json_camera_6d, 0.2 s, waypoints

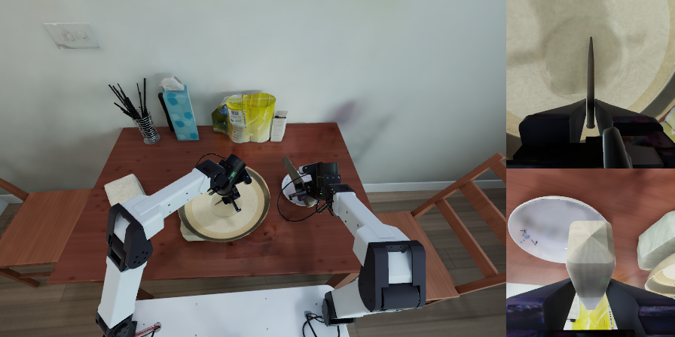R 182 71 840, -22 0 97, -94 26 -22, 31. L -84 97 842, 7 31 95, -48 -82 31, 9. Camera 831, 0 -63 -77
{"right": {"position": [0.182, 0.071, 0.840], "rotation": [0.254, 0.965, 0.057, -0.941, 0.260, -0.216], "gripper": 0.031}, "left": {"position": [-0.084, 0.097, 0.842], "rotation": [-0.873, 0.479, -0.091, -0.482, -0.820, 0.308], "gripper": 0.009}}

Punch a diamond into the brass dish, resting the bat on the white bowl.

{"right": {"position": [0.199, 0.078, 0.870], "rotation": [0.221, 0.974, 0.045, -0.958, 0.226, -0.178], "gripper": 0.000}, "left": {"position": [-0.095, 0.104, 0.859], "rotation": [-0.900, 0.371, -0.227, -0.430, -0.841, 0.328], "gripper": 0.000}}
